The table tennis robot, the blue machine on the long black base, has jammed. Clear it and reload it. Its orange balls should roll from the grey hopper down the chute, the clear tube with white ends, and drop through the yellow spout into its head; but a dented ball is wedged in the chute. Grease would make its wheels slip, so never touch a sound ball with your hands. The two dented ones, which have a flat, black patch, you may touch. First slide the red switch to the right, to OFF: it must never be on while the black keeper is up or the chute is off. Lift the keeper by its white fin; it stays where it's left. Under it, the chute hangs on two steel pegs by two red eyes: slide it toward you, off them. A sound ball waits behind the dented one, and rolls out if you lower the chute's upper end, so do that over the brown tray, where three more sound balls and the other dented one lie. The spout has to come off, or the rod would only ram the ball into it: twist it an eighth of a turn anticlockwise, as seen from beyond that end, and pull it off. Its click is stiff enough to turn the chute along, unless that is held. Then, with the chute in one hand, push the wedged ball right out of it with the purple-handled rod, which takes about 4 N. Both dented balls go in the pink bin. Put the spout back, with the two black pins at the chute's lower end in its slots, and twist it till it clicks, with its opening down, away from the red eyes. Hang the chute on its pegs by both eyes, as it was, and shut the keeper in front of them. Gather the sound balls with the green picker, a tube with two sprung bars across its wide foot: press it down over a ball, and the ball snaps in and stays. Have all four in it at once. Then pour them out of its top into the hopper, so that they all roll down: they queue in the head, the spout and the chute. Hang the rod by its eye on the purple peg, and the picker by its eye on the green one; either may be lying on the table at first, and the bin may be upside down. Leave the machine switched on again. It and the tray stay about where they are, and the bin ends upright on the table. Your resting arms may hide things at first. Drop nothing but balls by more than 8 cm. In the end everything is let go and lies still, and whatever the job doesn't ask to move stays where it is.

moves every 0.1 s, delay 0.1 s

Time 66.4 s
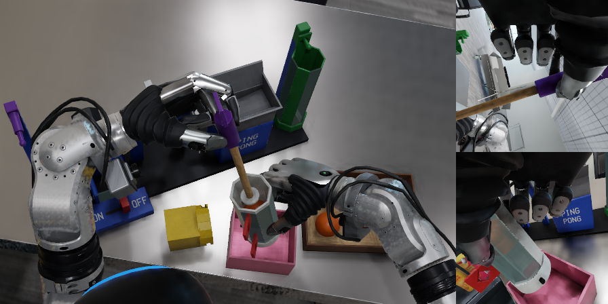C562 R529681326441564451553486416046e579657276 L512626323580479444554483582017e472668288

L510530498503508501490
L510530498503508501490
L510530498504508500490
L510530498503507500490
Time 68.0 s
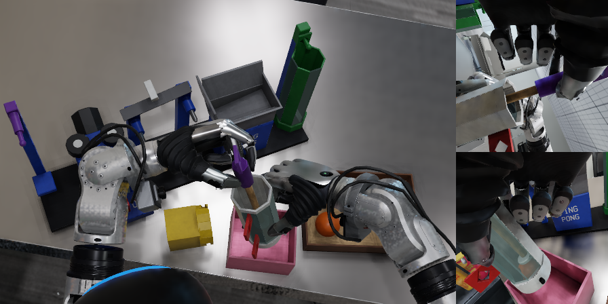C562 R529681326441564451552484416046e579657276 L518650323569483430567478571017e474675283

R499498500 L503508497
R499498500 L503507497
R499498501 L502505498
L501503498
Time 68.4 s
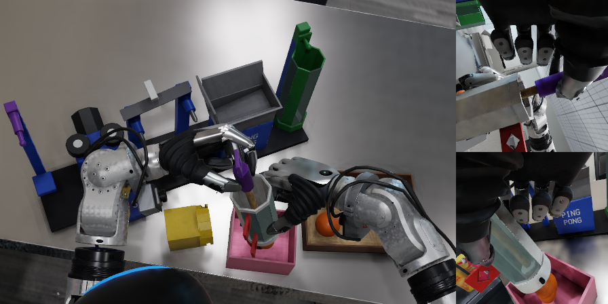C562 R529680326441565452553487416046e579657276 L518652323568483429568479570017e474676283

R501502500 L501502498
R502503499 L501501498
R502503499 L502501498
R502503499 L502500498
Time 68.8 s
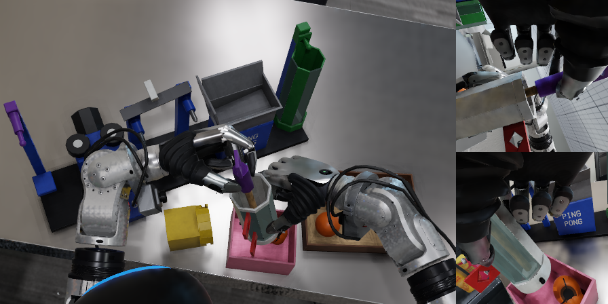C562 R529680326441565452554487416046e579657276 L518652323568482429568479571017e474676283

R502503499 L502501498
R502503499 L501501498
R501502499 L502500498
R501502500 L502500498
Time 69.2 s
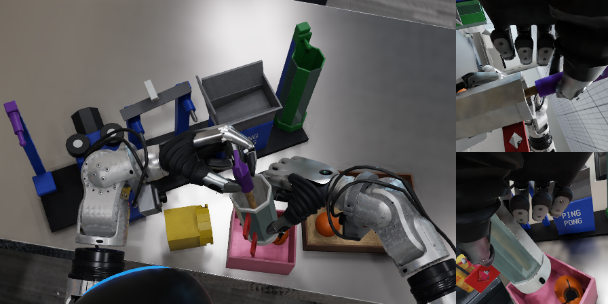C562 R529680326441564452553487416046e579657276 L518652323568482429568479571017e474676283

L501501498
L502501498
L502500498
L502501498
L502501498
L501500498
L502500498
L502501498
L501501498
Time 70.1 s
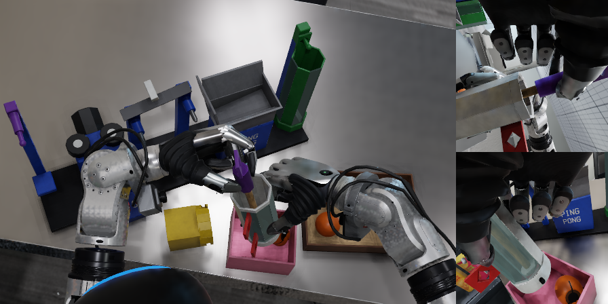C562 R529681326441564452553486416046e579657276 L518652323568482429568480571017e474676283

L502500498
L502500498
L502501498
L497482498500497501490
L493463498499493501490
L490449497499490501490
L490447497498489501490
L488448498497489500490
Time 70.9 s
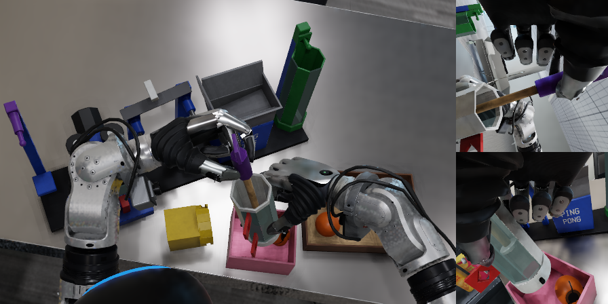C562 R529681326441564452553486416046e579657276 L516637322575483436561481576017e473672285

L487448499496488500490
L487449500496489500490
L487450500496489500490
L483466508495487500490
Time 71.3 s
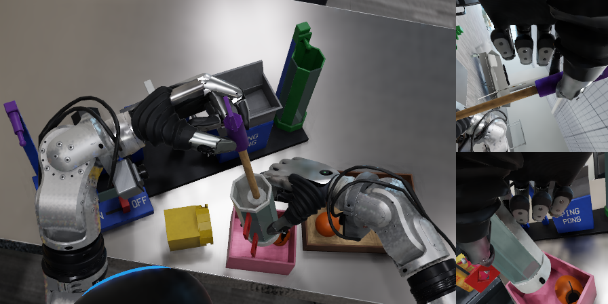C562 R529681326441564452553486416046e579657276 L512618321581481445552482583017e471664289

L478481515494485500490
L475500523494481500490
L475509525495478500490
L474516524495476501490
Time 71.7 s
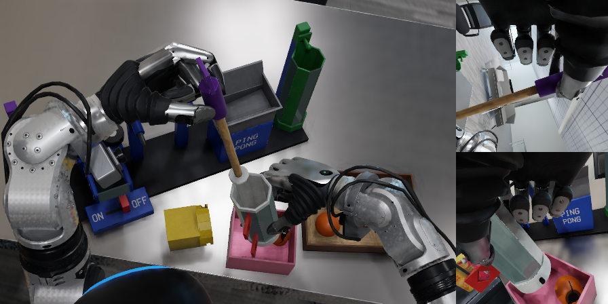C562 R529681326441564452553486416046e579657276 L505615327590478463535488593017e468660291

L473518523495475502490
L473519519495476503490
L472520516496476503490
L470520513496476503490
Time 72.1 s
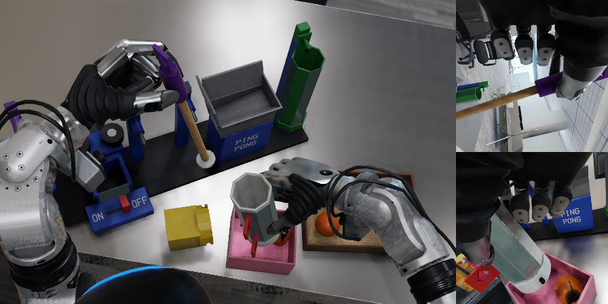C562 R529681326441564452553486416046e579657276 L495621335597477492508495600017e466664289

L470521511496476503490
L470522507496476504490
L469523505496476505490
L467524501497476505490
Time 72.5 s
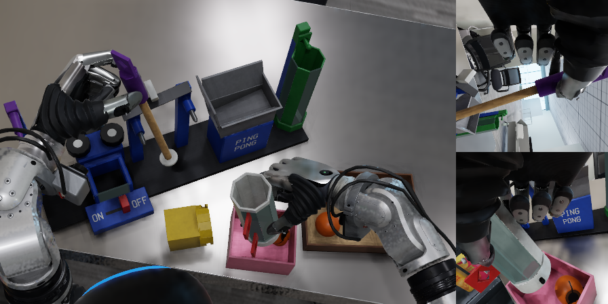C562 R529681326441564452553486416046e579657276 L485629338596481520480501598017e463670286

L468524497497477505490
L468525493497477505490
L469526491497478505490
L477519493499484504490
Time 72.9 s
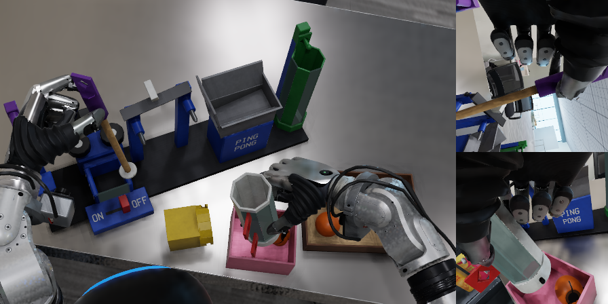C562 R529681326441564452553486416046e579657276 L475637337590487542458503591017e460676282

L480520492499486504490
L478525490499485504490
L477528489498484504490
L478527487500485505490
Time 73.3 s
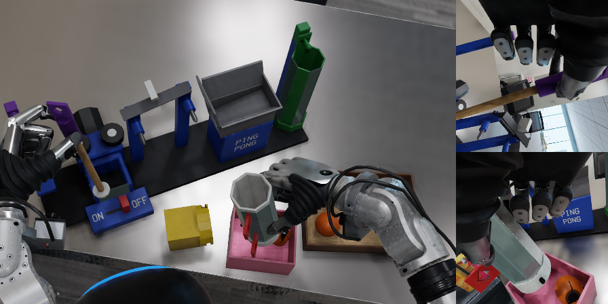C562 R529681326441564452553486416046e579657276 L467648334580492559441505581017e459683275

L480528486500486505490
L480530485501486505490
L487519490501490504490
L488515493502492504490
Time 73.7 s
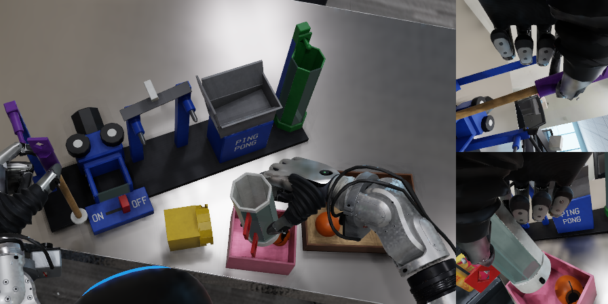C562 R529681326441564452553486416046e579657276 L461659329571497570430504571017e461691265

L488515495501493504490
L488520495500493503490
L490516496500494503490
L493513497501496502490
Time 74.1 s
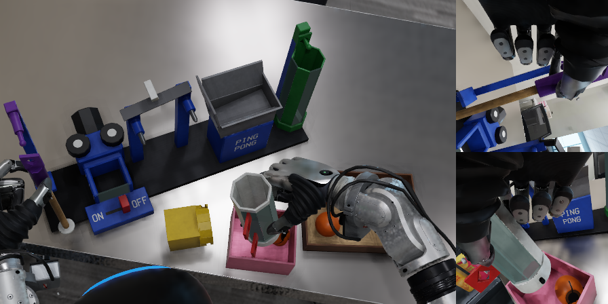C562 R529681326441564452553486416046e579657276 L457665328565499576424502565017e463694258

L494507501501497502490
L495504505
L496503506
L497504506
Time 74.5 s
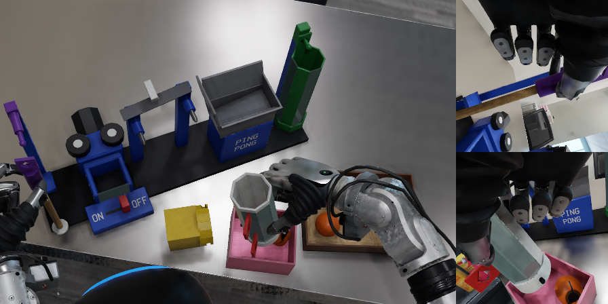C562 R529681326441564452553486416046e579657276 L455667330564499577423500564017e465695256

L497504506
L497503506
L498502504
L499501501
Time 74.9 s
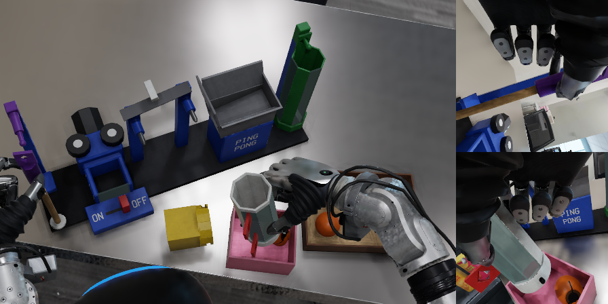C562 R529681326441564452553486416046e579657276 L454668332564499577423500564017e464694257

hold
hold
hold
L500501502500502501490
L499501505
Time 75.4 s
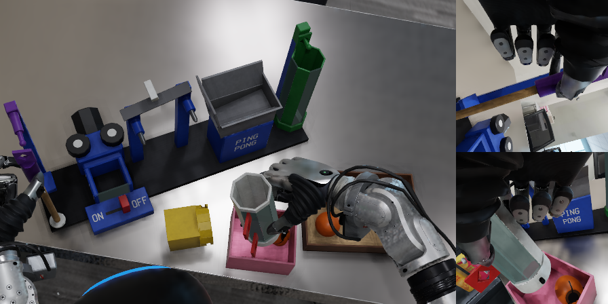C562 R529681326441564452553486416046e579657276 L454668332564499577423500564017e464694258

L499502507500503500490
L499502506
L499501503
hold
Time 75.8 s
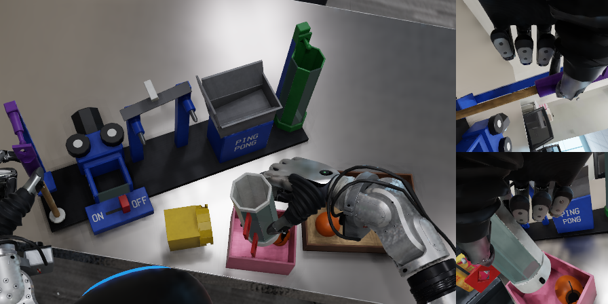C562 R529681326441564452553486416046e579657276 L454668334565499576424500565017e464694259

hold
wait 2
L499500502500501501490
L498500505
L498500505
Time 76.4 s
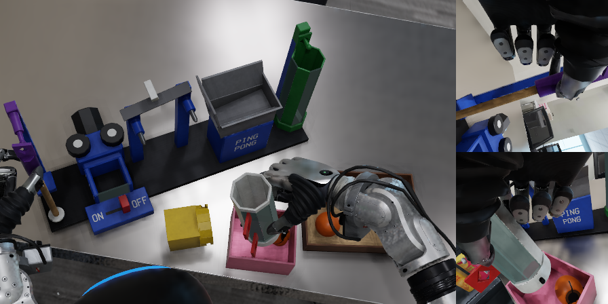C562 R529681326441564452553486416046e579657276 L453668335566499575425499566017e463694259

L498501506499501500490
L497500506499502500490
L498500505
L497501505
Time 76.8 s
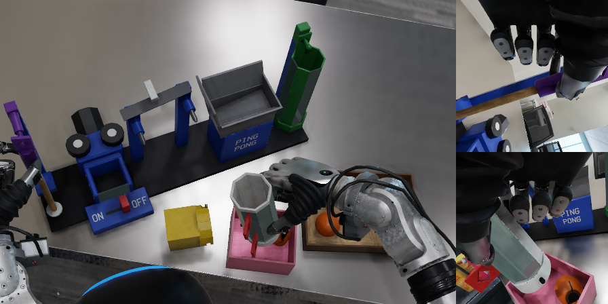C562 R529681326441564452553486416046e579657276 L453668337567500574426500567017e462693261

L497501506
L498500505
L499500503
hold
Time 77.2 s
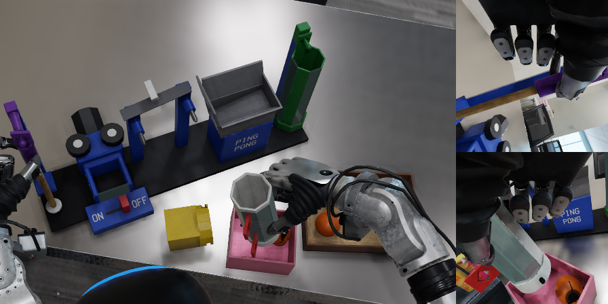C562 R529681326441564452553486416046e579657276 L452668338568500573427500568017e461693262

hold
L500500500
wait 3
L499501500
L498501499
L498501499500500500522
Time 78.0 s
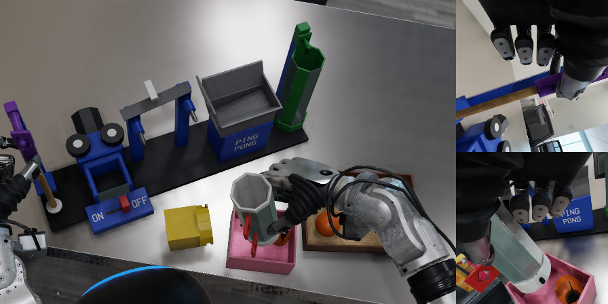C562 R529681326441564452553486416046e579657276 L452668338568500573427500568017e461693262

L499501500499500500522
L499501500499500500514
hold
L500502500
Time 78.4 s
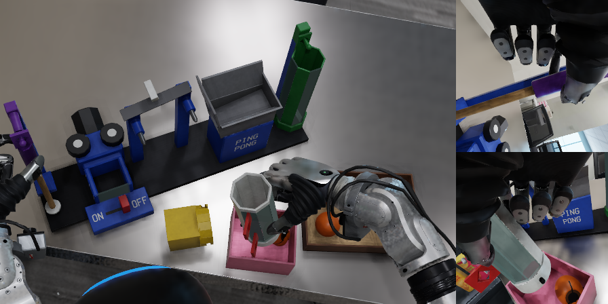C562 R529681326441564452553486416046e579657276 L452668338568500574426499568030e461693261

L500502500
hold
L490500489
L480498479
L491501469500505502507
L507506466501509505507
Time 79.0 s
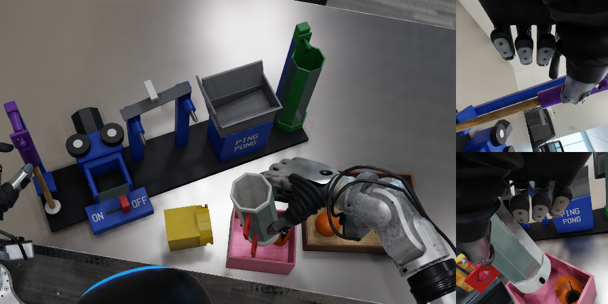C562 R529681326441564452553486416046e579657276 L448669333568502573427500568033e459693258

L514505474501509505505
L520505480501510506509
L527508483501512508508
L530513483500513508505
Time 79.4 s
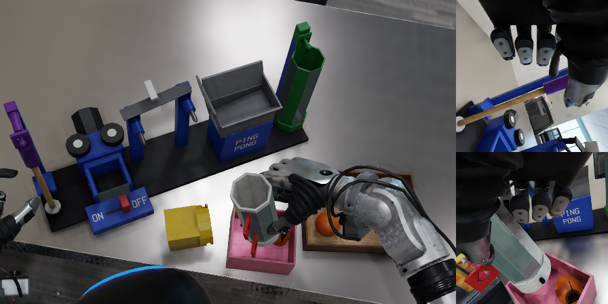C562 R529681326441564452553486416046e579657276 L453672324575507565435495576041e459695249

L535513488500515510509
L536516491498516512509
L526514494498512510505
L525518498496511511509
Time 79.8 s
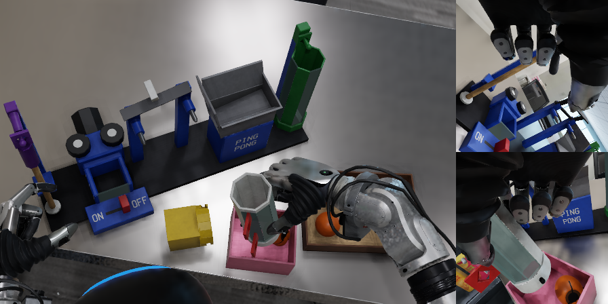C562 R529681326441564452553486416046e579657276 L466677321585517550451489587048e459696243

L528521500495512513508
L521518500495510510505
L522519502495510511509
L525521504493510513508
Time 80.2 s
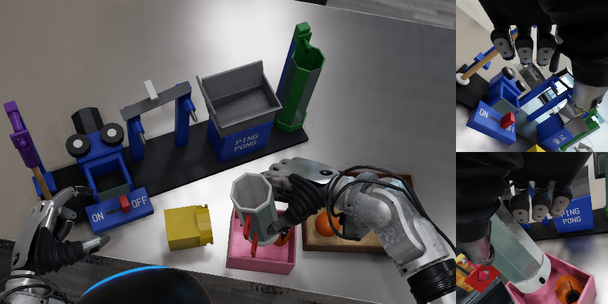C562 R529681326441564452553486416046e579657276 L473682321588529538464487592059e457695243

L531526507491512517509
L531528507490511517507
L518522505492506512500
L515520504492505511500
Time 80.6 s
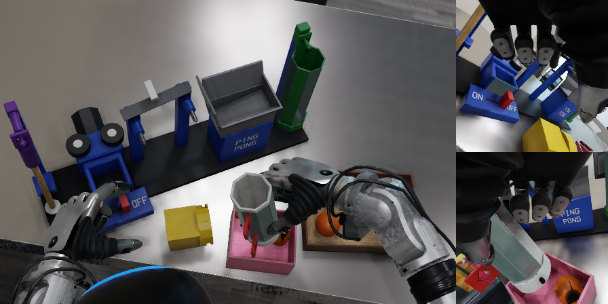C562 R529681326441564452553486416046e579657276 L485689323585547522481490598066e455694249

L514518505493504511500
L514517506493503511500
L510515504494502509500
L506513503496501506500
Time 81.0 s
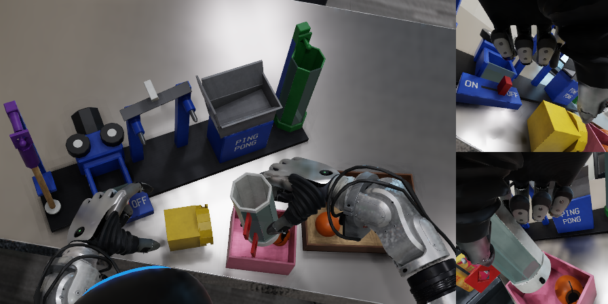C562 R529681326441564452553486416046e579657276 L490694325580558513487494599066e455694253

L503513502497500504500
L501511502498499503500
L501508502499499503500
L501507502
